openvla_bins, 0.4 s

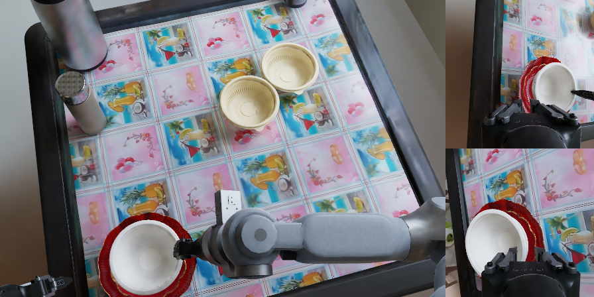R -85 221 944, -43 28 86, 90 10 42, 31. L -298 250 842, 34 6 94, 88 -38 -29, 15. Camera 1038, 0 -38 -92

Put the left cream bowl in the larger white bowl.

138 120 110 128 128 129 86 128 128 128 128 128 128 37
